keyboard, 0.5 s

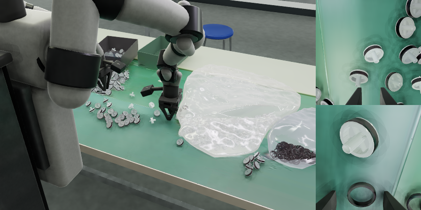R 47 678 956, 0 100 0, 29 0 96, 37. L -204 607 1039, 16 98 -7, -45 1 -89, 14. Camera 692, 0 55 83, 100 0 0

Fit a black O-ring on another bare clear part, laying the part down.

R> r11 w1 x22 L> d14 f4 w9 i4 e11 j4
